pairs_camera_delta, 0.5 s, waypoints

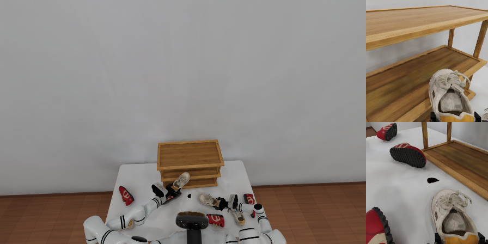R 256 626 1232, -71 19 68, 44 -64 63, 57. L -51 451 1101, 54 -12 84, 79 41 -45, 57. Camera 1366, -1 -70 -72

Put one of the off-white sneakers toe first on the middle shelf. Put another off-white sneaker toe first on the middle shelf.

R: position x=+1 y=+0 z=+0 rotation rx=+0.1 ry=+0.8 rz=+0.4 grip=-41 | L: position x=+50 y=-86 z=+69 rotation rx=-4.2 ry=-22.2 rz=-20.6 grip=-41
